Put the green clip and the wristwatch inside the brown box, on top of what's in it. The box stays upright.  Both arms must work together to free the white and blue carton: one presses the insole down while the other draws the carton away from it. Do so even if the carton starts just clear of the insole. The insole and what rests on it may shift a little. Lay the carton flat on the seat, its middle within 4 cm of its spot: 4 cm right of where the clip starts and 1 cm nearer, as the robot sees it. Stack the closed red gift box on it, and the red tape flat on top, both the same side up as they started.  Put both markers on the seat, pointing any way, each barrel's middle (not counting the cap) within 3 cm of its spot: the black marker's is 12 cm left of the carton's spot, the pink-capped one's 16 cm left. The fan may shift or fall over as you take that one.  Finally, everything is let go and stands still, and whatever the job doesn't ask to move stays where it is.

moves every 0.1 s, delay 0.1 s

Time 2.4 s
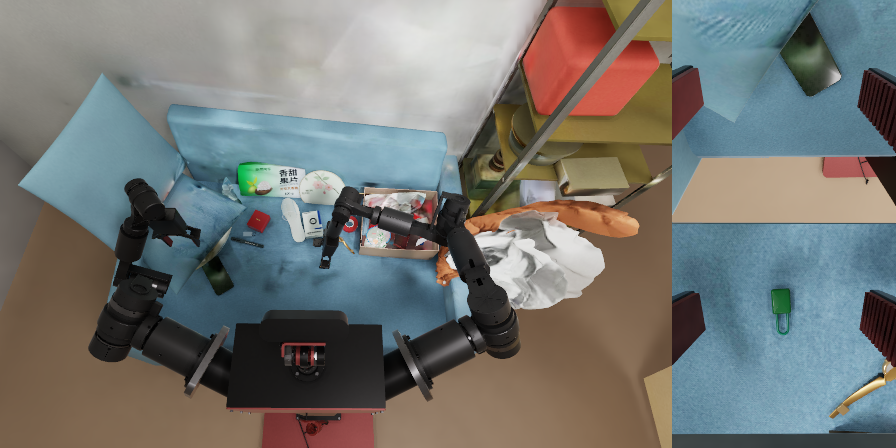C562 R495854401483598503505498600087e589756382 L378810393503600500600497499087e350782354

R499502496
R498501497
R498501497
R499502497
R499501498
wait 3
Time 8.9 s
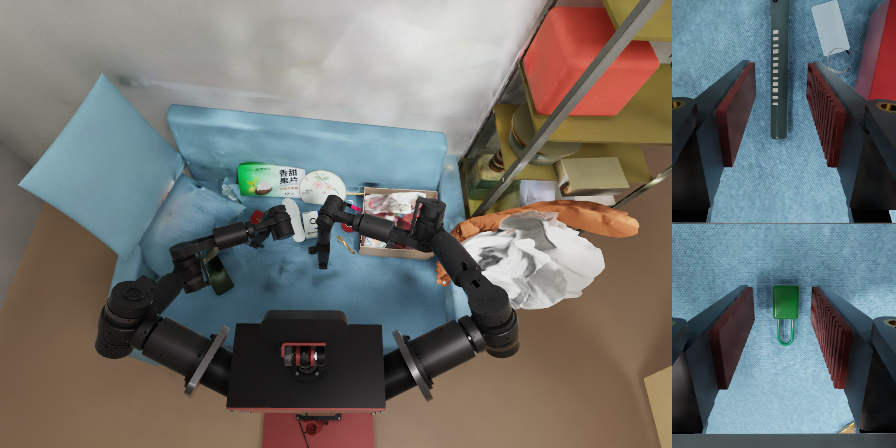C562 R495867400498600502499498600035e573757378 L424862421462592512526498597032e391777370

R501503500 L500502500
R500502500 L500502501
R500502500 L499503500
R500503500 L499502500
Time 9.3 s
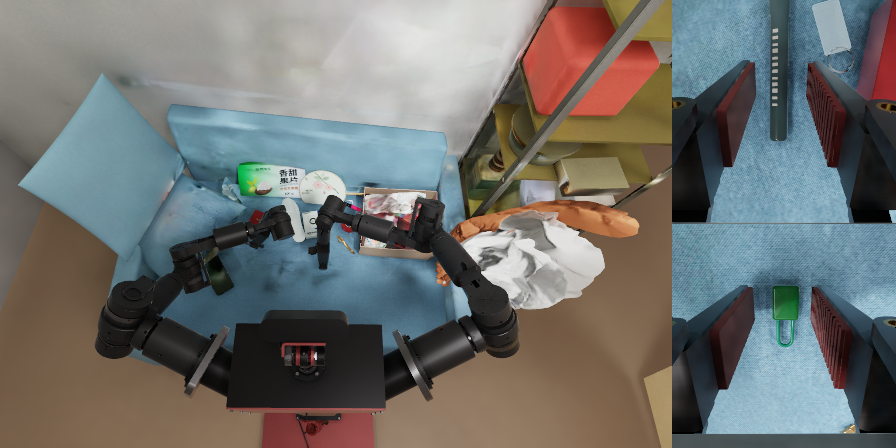C562 R495868400498600502499498600035e573758377 L424863421462592512526498597032e391777370

R500503499 L499502500
hold
hold
hold
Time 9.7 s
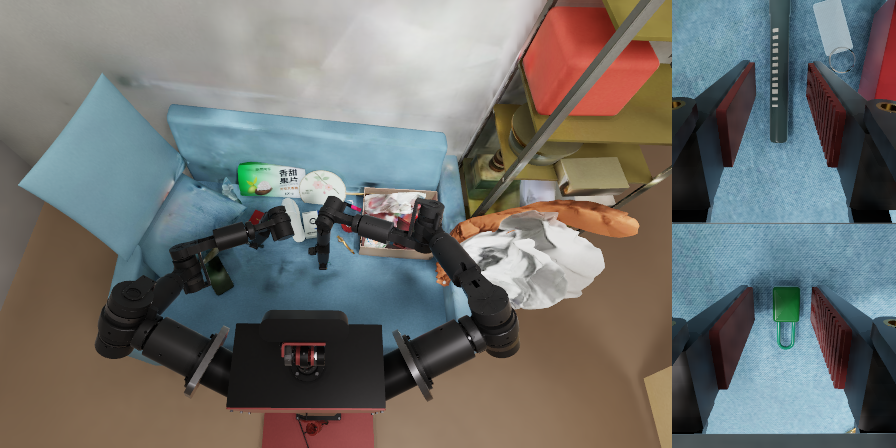C562 R495868400498600502499498600035e573758377 L424864421462592512526498597032e390777369

hold
R501502501 L498506501
R501504501 L494511501
R501503500 L495509500
R501503500 L496507500
R500503501501501500500 L497506500
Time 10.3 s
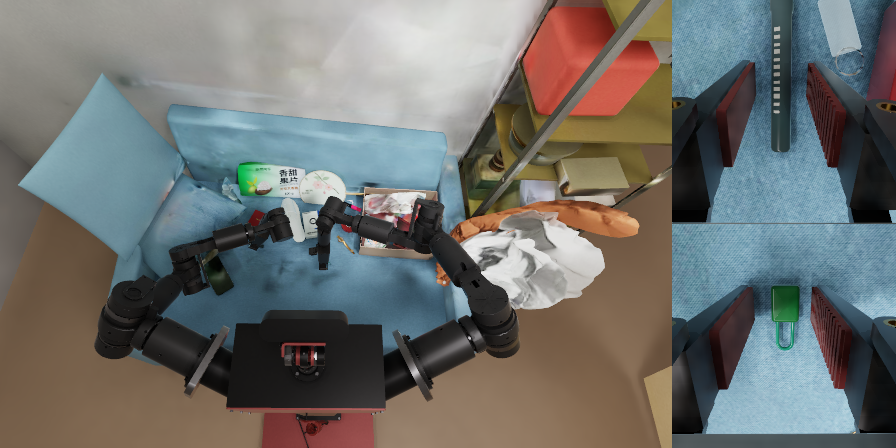C562 R496869400498600502499498600035e573758377 L423867422462592512526498597032e390778369

R501504501 L498505500
R500503501 L498504501
R500502501500500500475 L499502500501500500476
R500501500500500500475 L500501500501500499476
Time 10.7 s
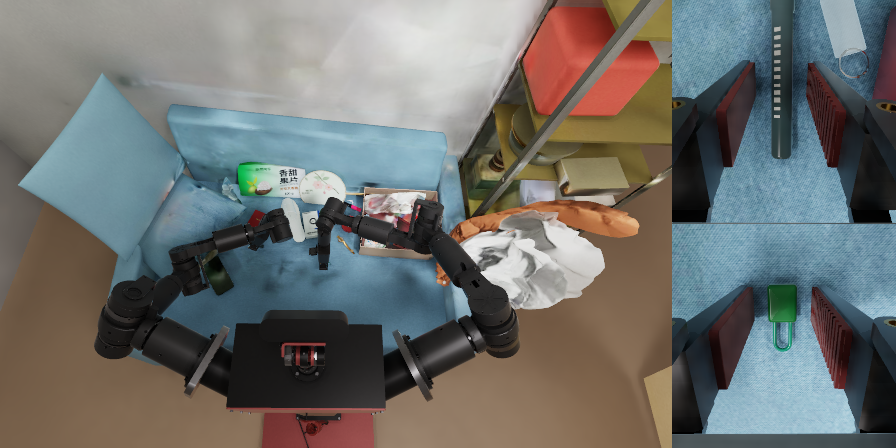C562 R496870401498600504500496600028e573759377 L423868422462592513526497596023e390778368

R502501498500500500482 L498501500500500500485
L499501498
R501501498 L500501498
L499501498
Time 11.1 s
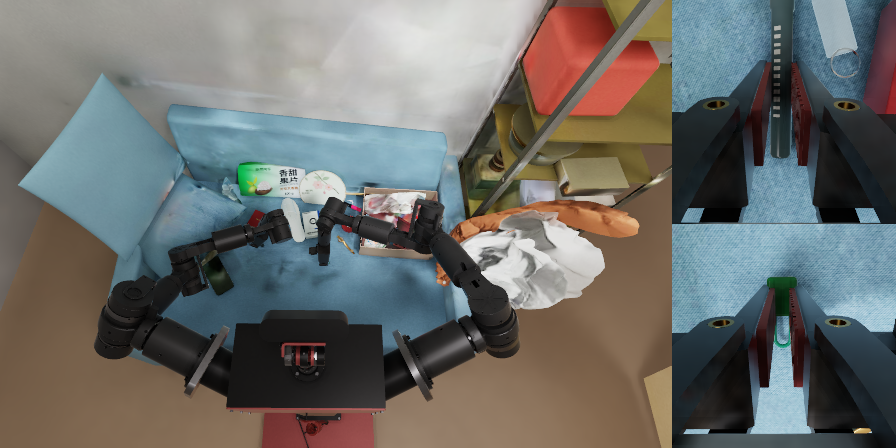C562 R496870402498600504500496600008e573759377 L423868423463592514526496596012e389779368

L499501499499500500505
L499501499
R501494500 L501500497500499500490
R500488500500500500495 L502498496
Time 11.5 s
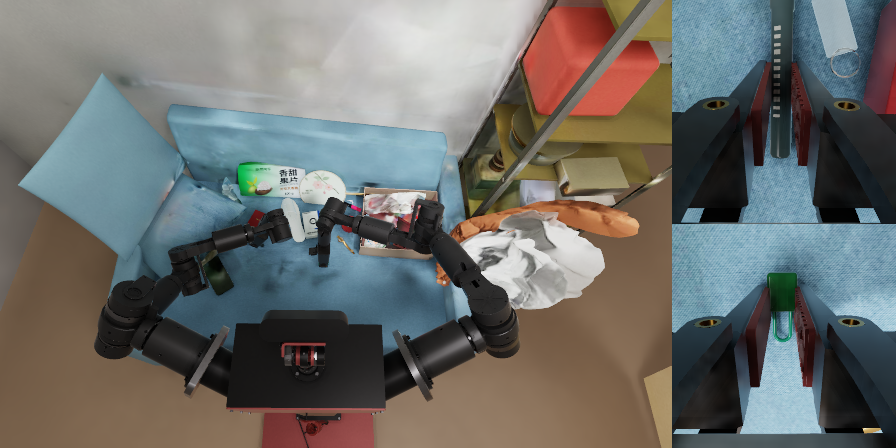C562 R496870400498600503500497600015e573758377 L423868423463592514526496597012e389779368

R500486500500500500495 L503497496
R500489501500500500495 L503498498
R500489502500503500504 L505496497
R501487502500506500500 L506494496
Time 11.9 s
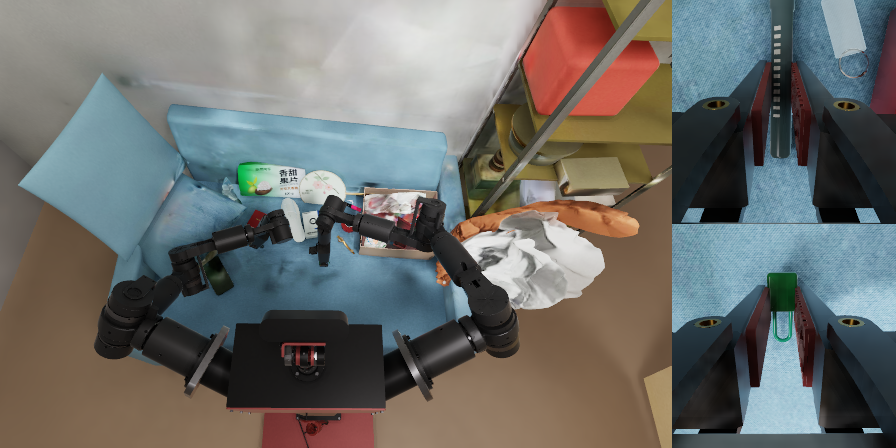C562 R497865400498600503502497600015e574757378 L423868421462591513525497597012e390779368

R501485501500507500500 L507494495
R501485502500507501500 L507494495
R501485502500508501500 L507494496
R502486502500508500500 L506494496
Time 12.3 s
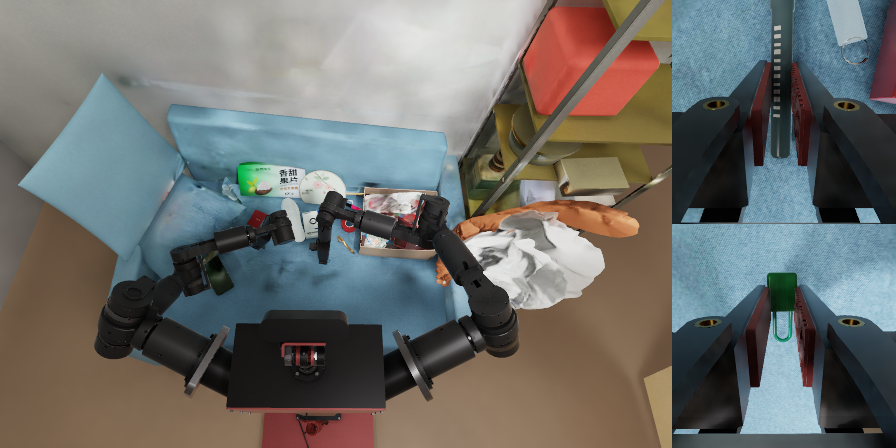C562 R497860401498600503514497599015e575755380 L425865419462591513525497597012e391778368

R501487502500507500500 L506495496
R501489502500506500500 L505496497
R501491502500505500500 L504497498
R501491501500505500500 L503497498
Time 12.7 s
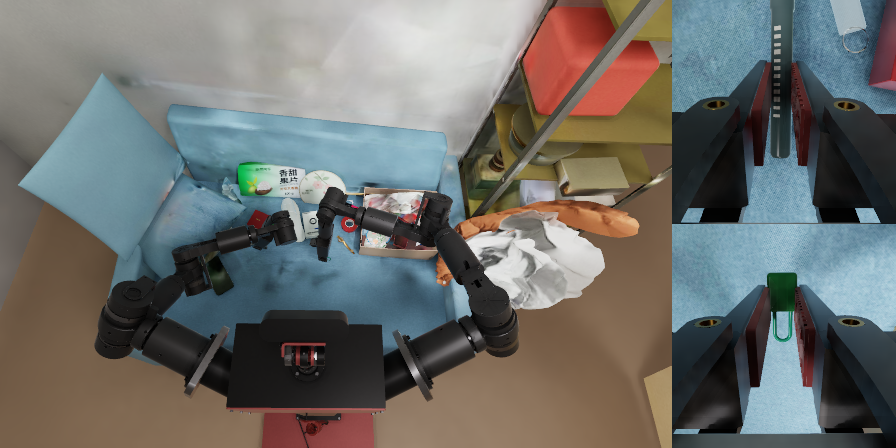C562 R498855401499600503523497597015e576753381 L427864418462591513525497597012e392778368

R501491501500505500500 L503497498
R501492501500504501500 L503497498
R501493501500504501490 L503497498
R501493501500504500504 L503498498
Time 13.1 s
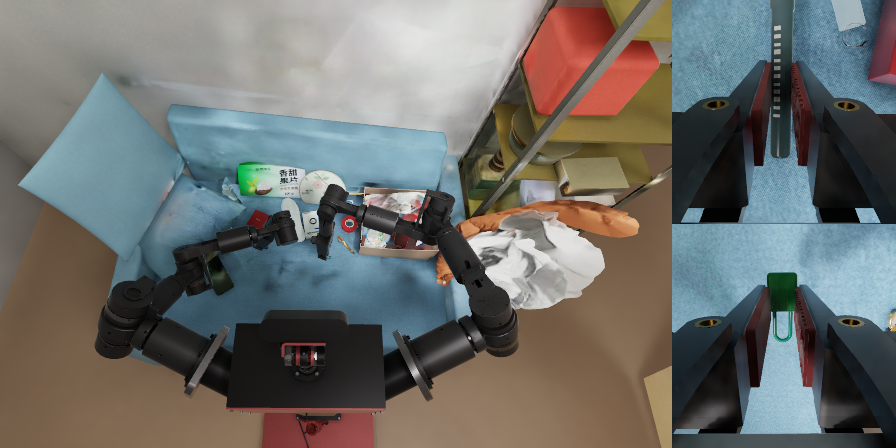C562 R498852402498600503530497595015e577752381 L428862417462591513525497597012e393778368

R500494501500503500500 L502498498
R500494501500503500500 L502498499
R500495501 L502499499
R500497501
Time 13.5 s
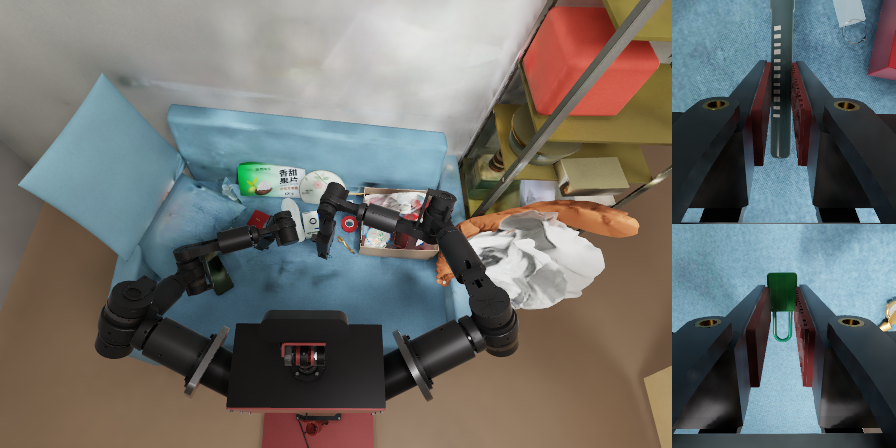C562 R498850402499600503533497594015e577751382 L429862417462592513526497597012e393778368

R500497500500502500500 L501499499
R501497500 L501498499
R500496501500502500500 L501499499e503504496
R500496501 L501499499e503504496
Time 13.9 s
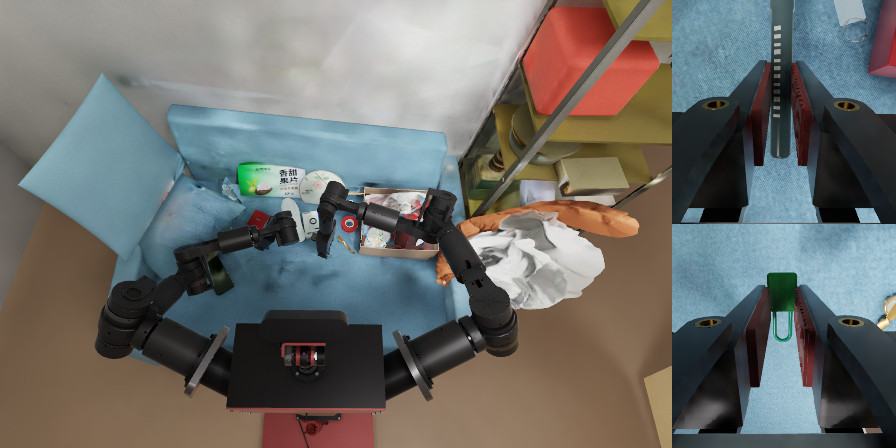C562 R498849402499600503536497593015e577751382 L430861417462592513526497597012e394778368

R500497500500502500500 L502499498
R500498500 L501499499
R500497500500501500500
R500497500500502500500 L501499500
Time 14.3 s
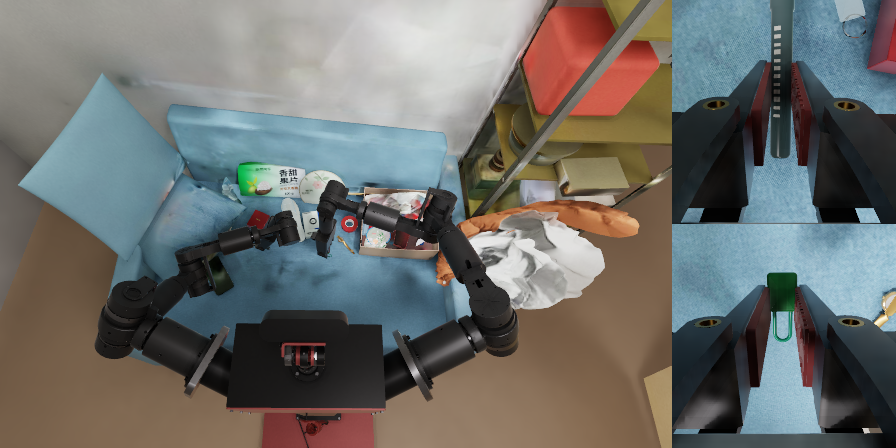C562 R498848402499600503538497592015e577750382 L430861416462592513525497597012e394779367

R500497501 L501499499
R500497501500501501500 L501499499
R501497500 L502499499
R501498500500502500500 L502499499
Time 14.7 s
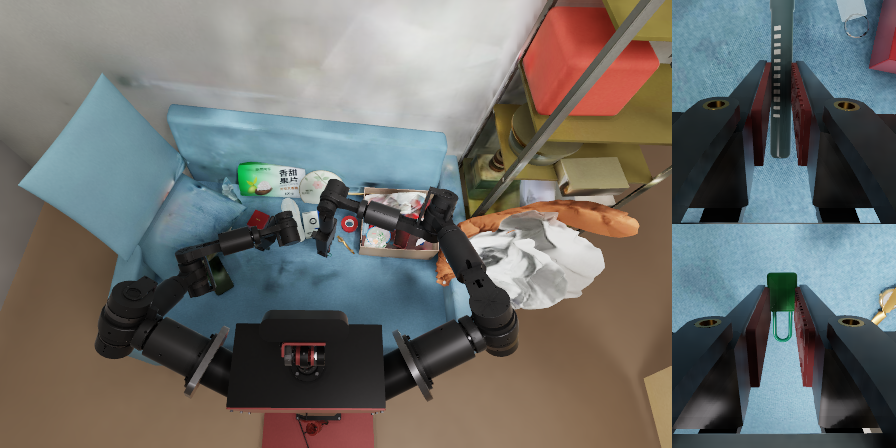C562 R499846403498600504540497592015e578750383 L430861416462592513525497597012e395779367

R500498501
R500497500 L501499500
R500498500500501500500
hold
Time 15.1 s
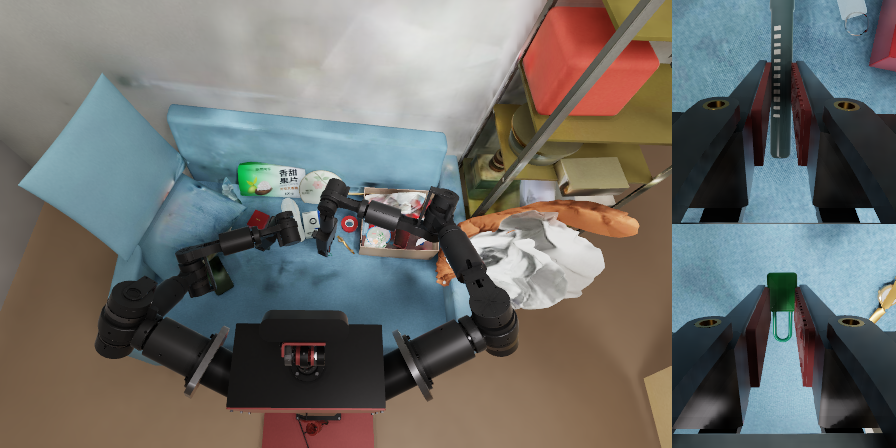C562 R499846402499600503542497591015e578750383 L431861416462592513525497597012e395779367

hold
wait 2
R503498503500503500500e503501500
R511494511499511501500e510504501
R523489523498521502500e521507502
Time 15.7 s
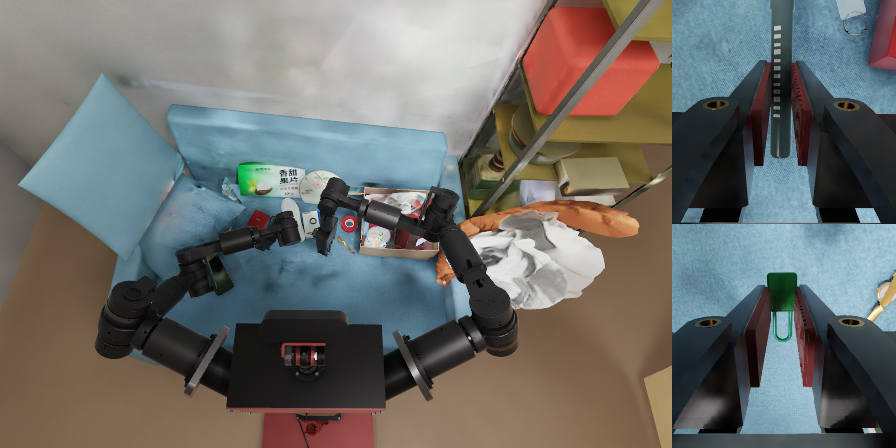C562 R500844404498600503548498588015e581751383 L431860416462592513525497597012e395779367

R538484534497530502500e529509502
R552480542497537501500e536510502
R564477547498541501500e540509501
R573475549499543500500e543508499
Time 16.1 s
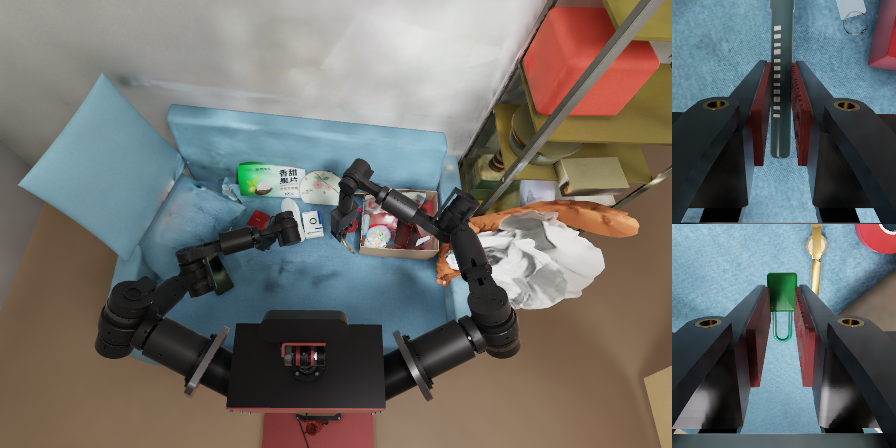C562 R520836419497600500585503552015e593754383 L431860416462592513525497597012e395779367

R580474547500543499500e542506498
R580474540501540499500e540503497
R573476532502534499500e536501497
R559481523502526499500e527500497
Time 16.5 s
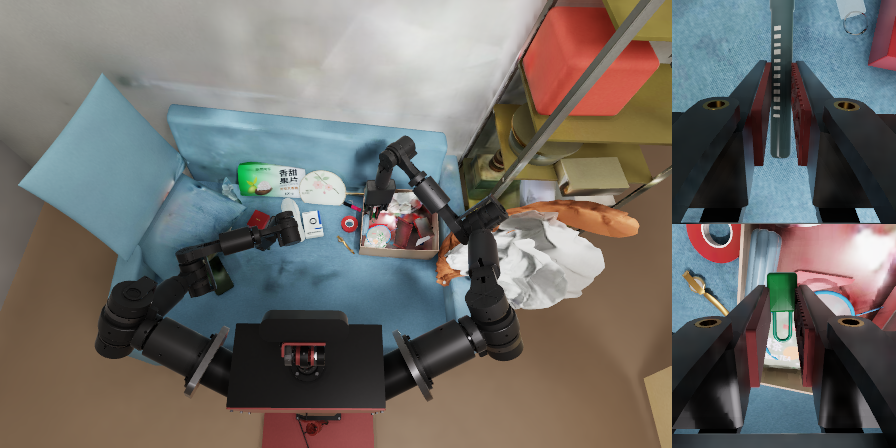C562 R551825436499600502600501496014e607755383 L431860416462592513525497597012e395779367

R537488513501515499500e516500498
R515495505500506499500e505499499
R503499501
hold
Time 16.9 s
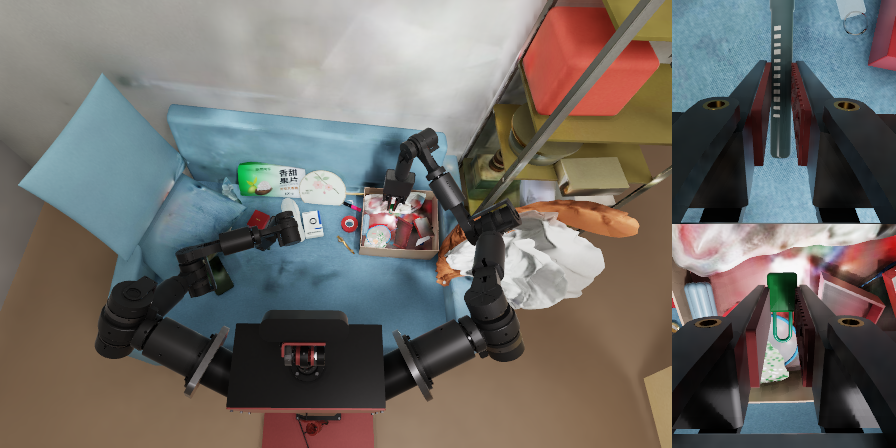C562 R561822439501600504598500483014e613755382 L431860416462592513525497597012e395779367

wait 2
L507499500500505499490e500499501
L527497501501517499490e504497502
L552496499502531499490e510495503
L571496490503542499490e515493503
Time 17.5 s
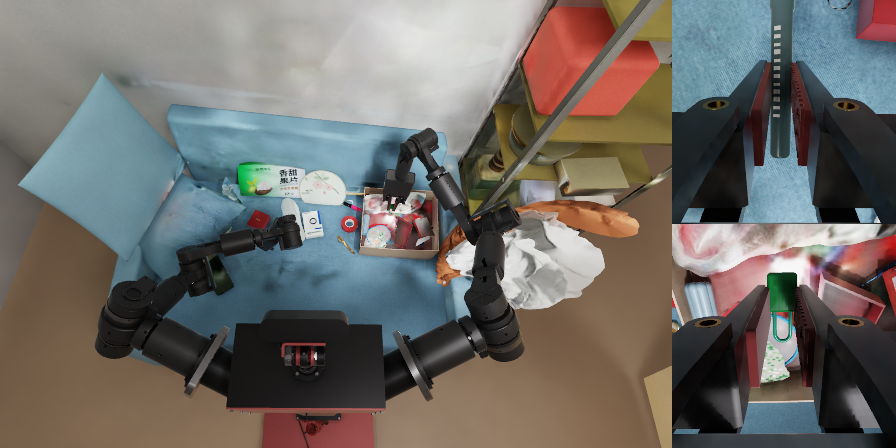C562 R561822439501600504598500483015e613755382 L441859416467592522548496588012e397778368

L580499476502548500490e516492503
L577503461501550502490e516492503
L565506454501546503490e515493502
L547508456500537503490e511495501
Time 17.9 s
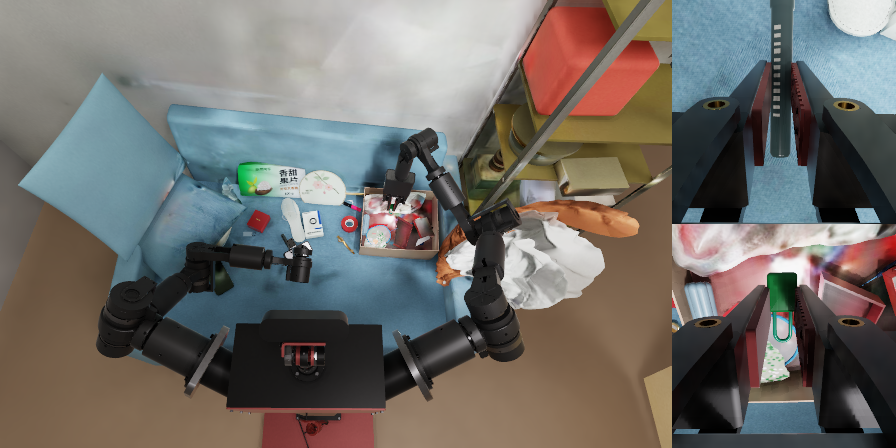C562 R561822439501600504598500483015e613755382 L472860402488591540593497536012e403775369

L527507469499523502490e507497501
L510503487500509501490e503499500
L502501497
hold
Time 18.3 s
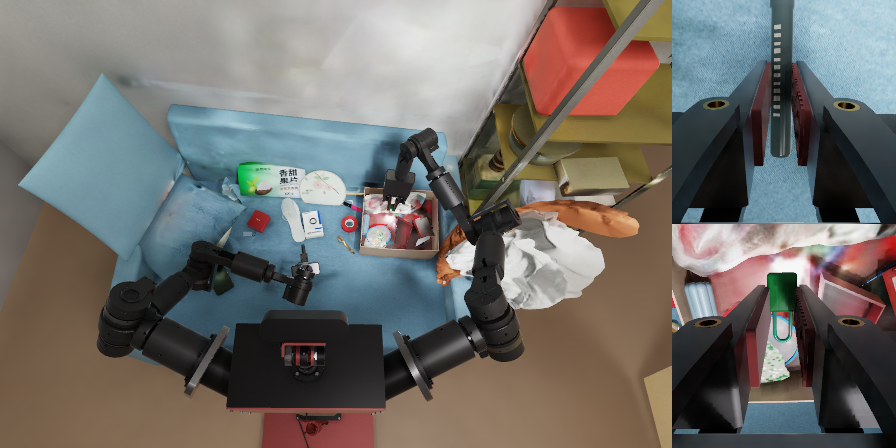C562 R561822439501600504598500483015e613756382 L479862394494591541599498517012e405774369

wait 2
R500506500 L500502500
R500512500 L500505500
R500515500 L500506500
R500511499 L500504500
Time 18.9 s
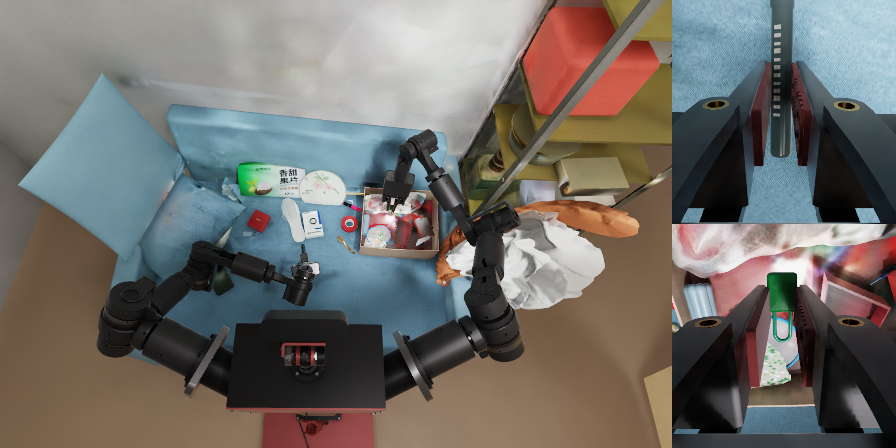C562 R560825439501600504598500482015e613757381 L479863395494591541599499517012e405774369

R500510500 L500505499
R500513500 L500506499
R500514500 L500506500
R500514500 L500506500
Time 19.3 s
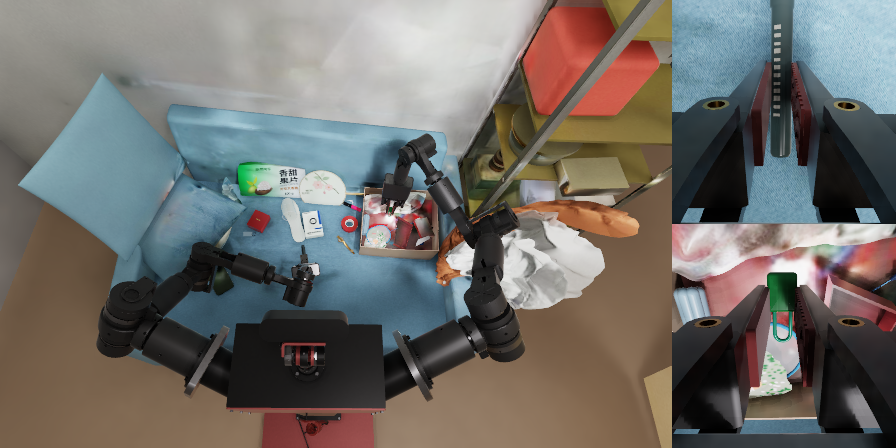C562 R560830439501600504598500482015e613759380 L479865395494591541599499517012e405775368

R500515500 L500506500
R500515499 L500505500
R500515499500499500500 L500504499
R500515500 L500503499
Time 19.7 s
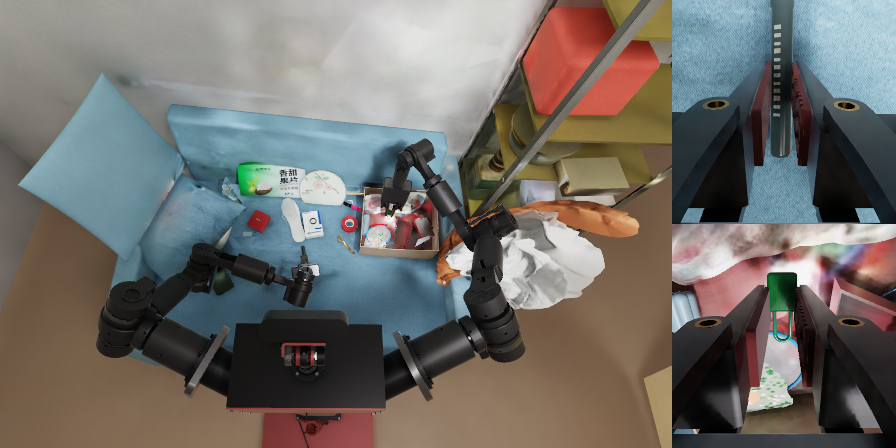C562 R560836439500600504599500483015e613761379 L479867395494591541599499517012e405775368

R501514500 L501503500e501496503
R500514500 L500503500e501495504
R500515500 L500502500
R500512499
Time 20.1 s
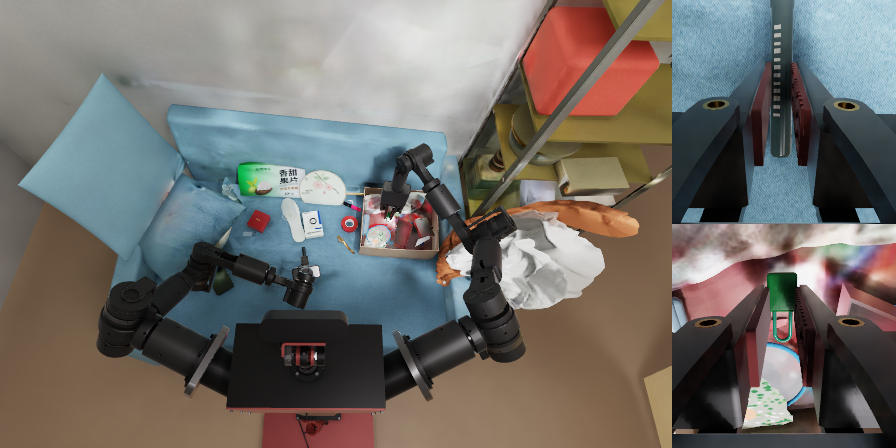C562 R560842440500600504599500483015e613763378 L479868394494591541599499516012e406775368

R501508499500500500490 L500502500
R500506500 L501502500
R500504500500500500517 L500501500499499500515
R500501500500500500517 L500501499499499500515
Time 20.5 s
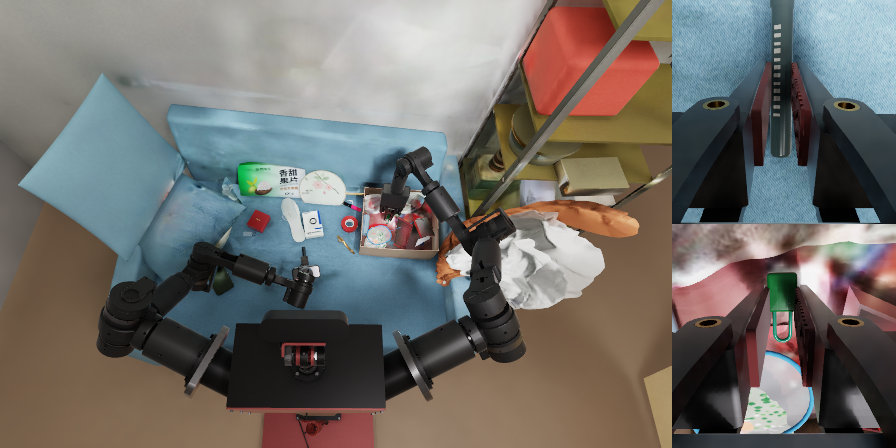C562 R560844440500600504599500483015e613764377 L479869394494591541599499517012e406775368

R500500500500500500515 L500501499500500500513
L501500500500500500505
hold
hold
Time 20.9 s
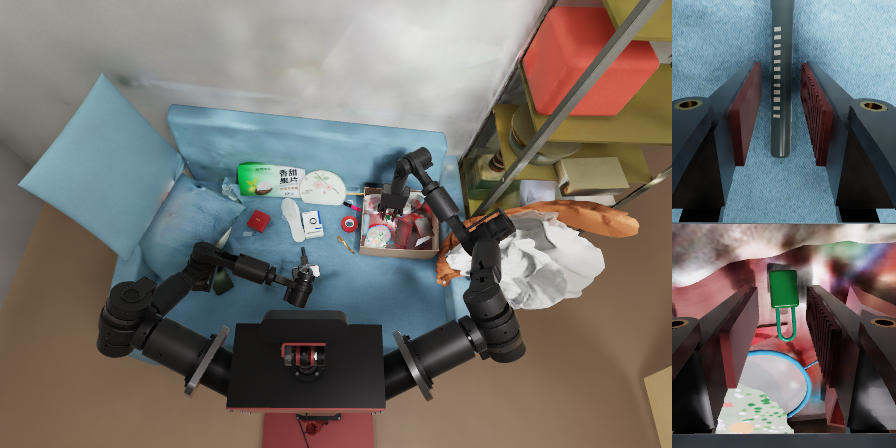C562 R560844440500600504599500483030e613764377 L479869395494591541598499517024e406775368

hold
R500494500 L500497500
R500488500 L500494500
R500485501 L500492500
R499490501 L500495500
R500490501 L500495500
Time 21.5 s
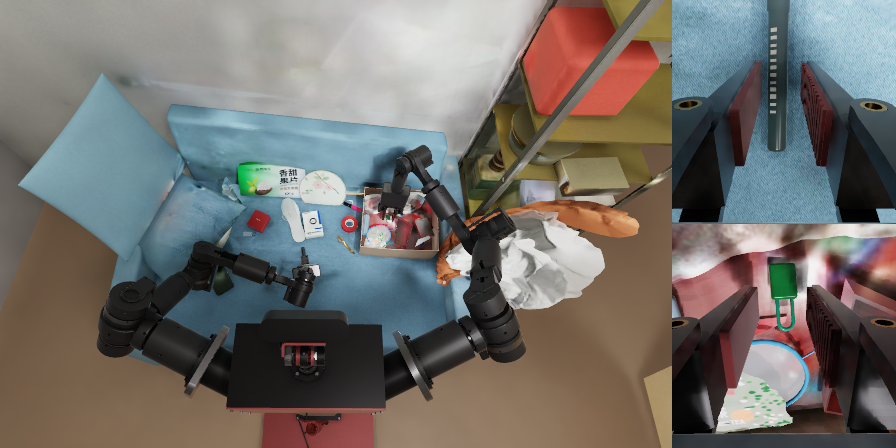C562 R560841439501600503599500483030e613763378 L479867394494591541599499517024e406774369

R500487500 L499493501
R500484501 L500492501
R500489501 L500494501
R499490501500500500540 L500495500
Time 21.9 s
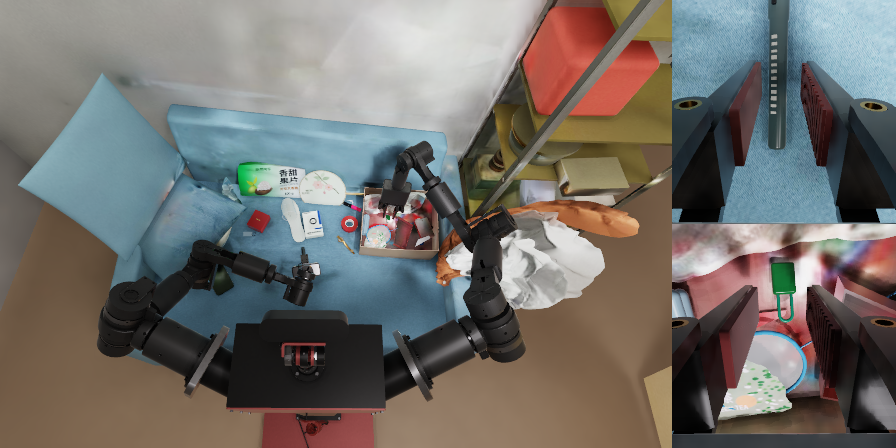C562 R560836439501600503599500483030e613761379 L479864394494591541598499517024e406773370

R499488500500500500540 L500495500
R499487501500500501540 L500495501
R499489501500500501526 L500495500
R500490500500500500514 L500496500
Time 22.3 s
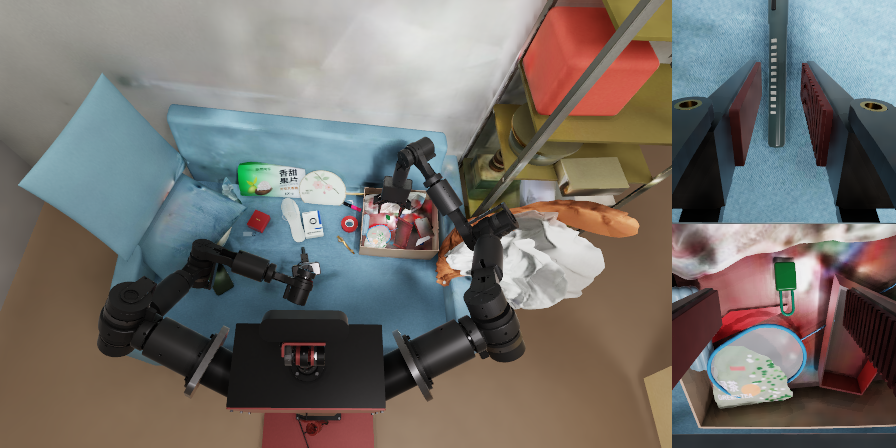C562 R560832439500600503599501483080e613759380 L479862394494591541598499517024e406772370

R500491500500500500506 L500496500e499495505
R499492501 L500497501e499494505
R500495501 L500498501
R499495500 L500498500
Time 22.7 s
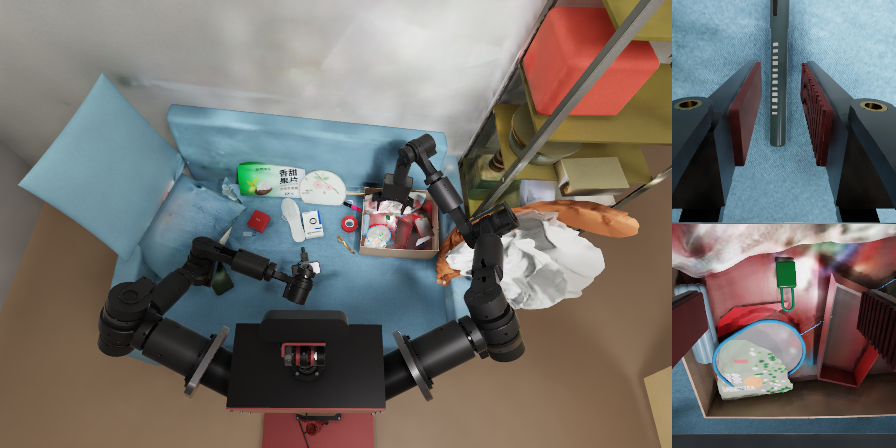C562 R560829439500600503599501483085e613758381 L479861394494591541598499517024e406771371

R500495500 L499498500
R500494500 L499498500
R499494500 L500498501
R499495501 L500498501
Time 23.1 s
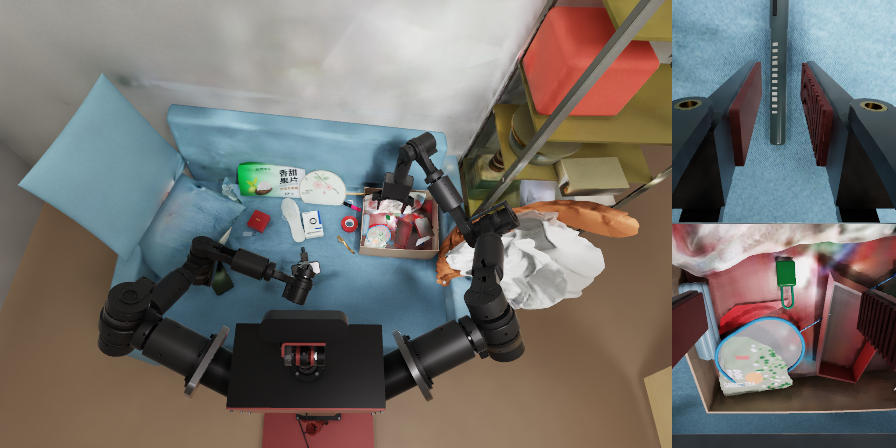C562 R560827439500600503599501483085e613757381 L479861394494591541599499517024e406771371

R500496501 L500498500
R500496500 L500498500
R500496500
R499496500 L500499500
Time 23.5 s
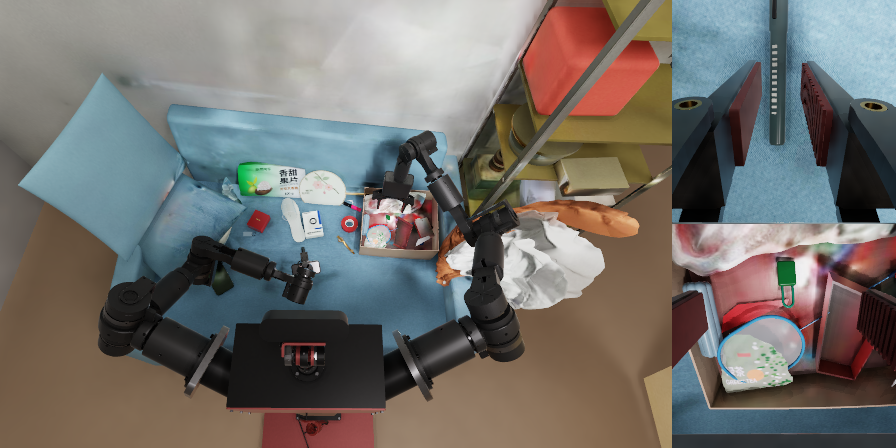C562 R560825439500600503599501483085e613757381 L479860394494591541599499517024e406771372

R500497500 L500498500
R500497500
R500497500
R499497500 L499499500
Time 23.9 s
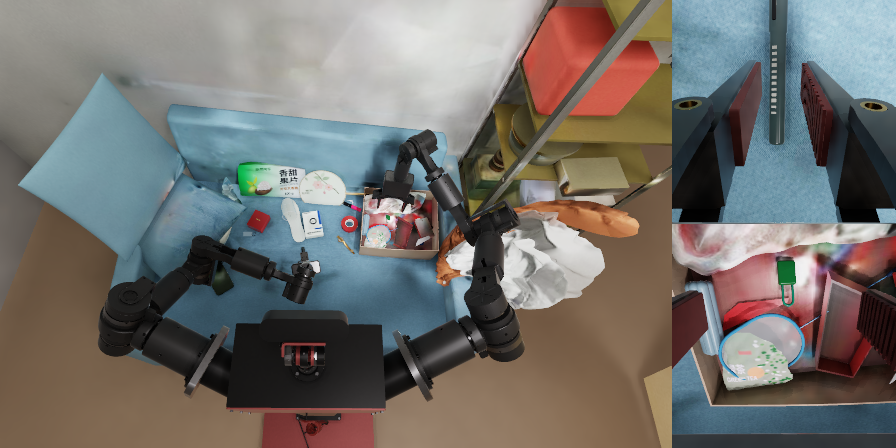C562 R560824439500600503599501483085e613756382 L479859394494591541598499517024e406771372

R499497501
R500497501 L500499500
R500497500 L500499500
R500497500 L500498500
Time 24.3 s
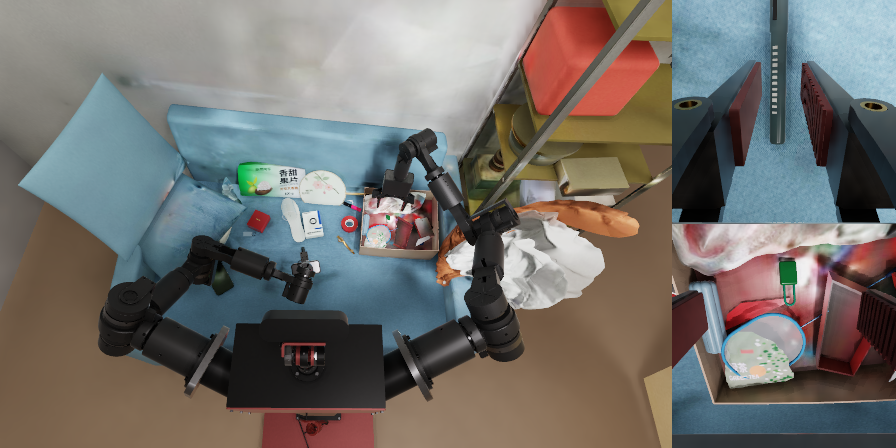C562 R559823439500600503599501483085e612756382 L479859394494591541598499517024e406770372

R500497500
R499497500 L500498500
hold
hold
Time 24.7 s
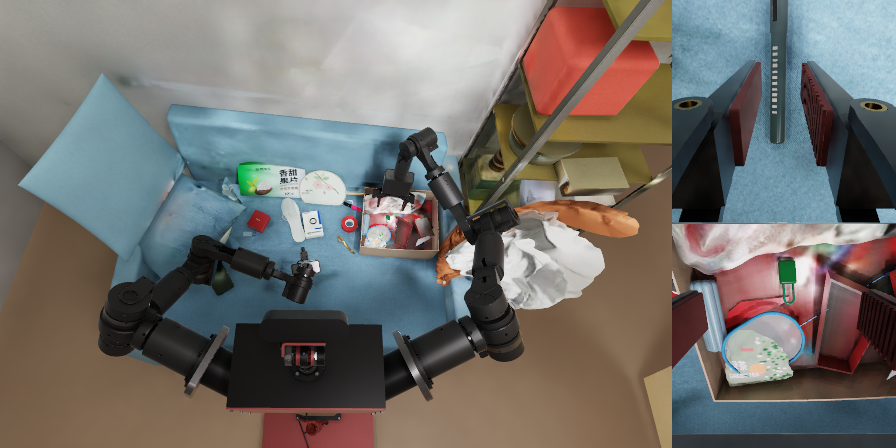C562 R559822439500600503599501483085e612755382 L479859394494591541598499517024e406770372

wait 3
L499500504501501499500e497500501
L497499514505502499500e493500502
L493496528509503499500e488498504
L490494538513504499500e483497506
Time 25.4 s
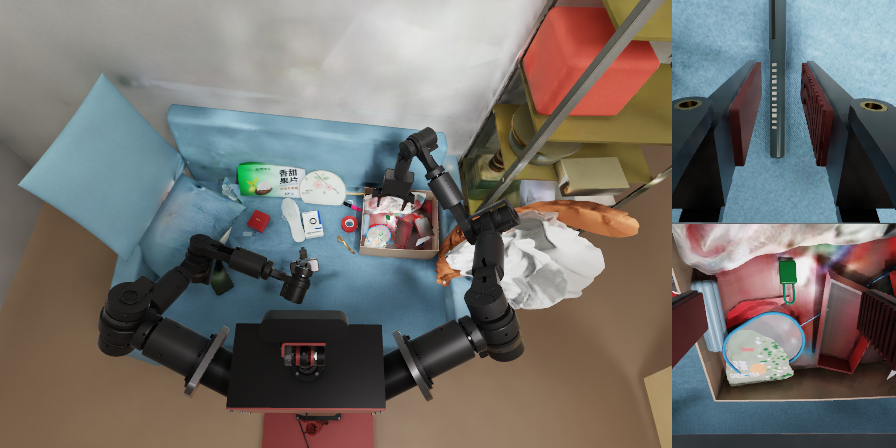C562 R559822439500600503599501483085e612755382 L478857400496588547599496514024e403770373

L487492545516506499500e477497507
L485489546518508499500e472496507
L484487544519510499500e468494507
L484486538518513499500e465493507
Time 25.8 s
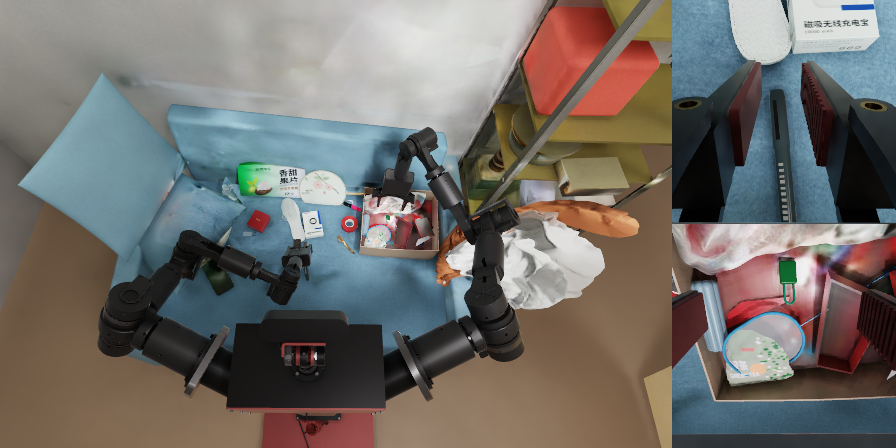C562 R559822439500600503599501483085e612755382 L473853419505574567600492502024e393768376

L484486530517514500500e462492506
L484488520516515501500e463492504
L486491508514517501500e463491502
L487495498511517501500e463490501
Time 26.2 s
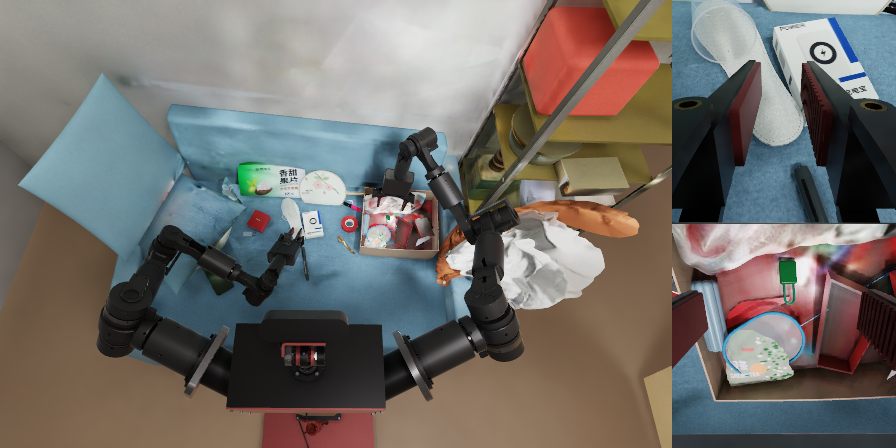C562 R559822439500600503599501483085e612755382 L469847427522556579597493477024e378765378

L487498490509516502500e466490500
L487500484506515502500e469490499
L488502481504513502500e472490498
L489503482503511502500e477492498
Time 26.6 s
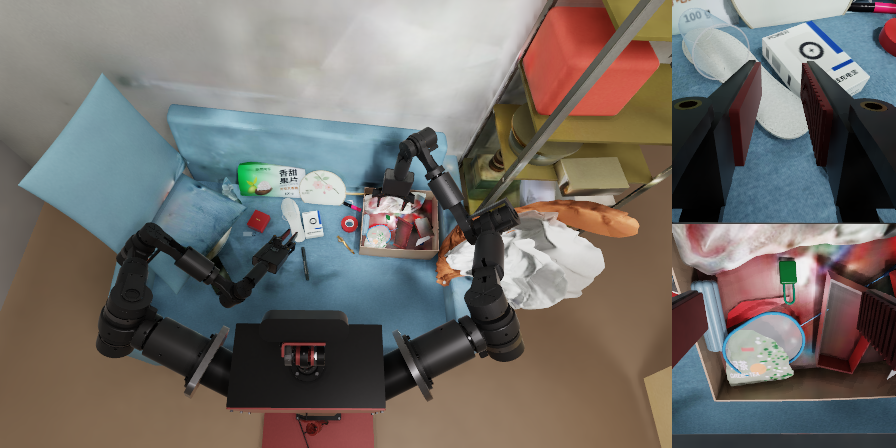C562 R559822439500600503599501483085e612755382 L465846422539549578590498456025e366761378

L492503485502508501500e483494498
L494502491501505501500e490496499
L497501496e495498500
hold
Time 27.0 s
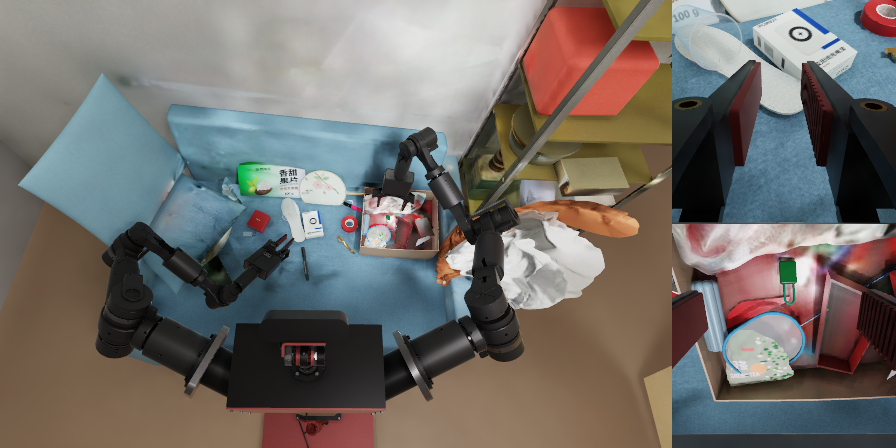C562 R559822439500600503599501483085e612755382 L462847418544548576586500449025e361759377

hold
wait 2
R495505501502500499500e496502500
R478516503505499497500e485506499
R456527504510496494500e469510499
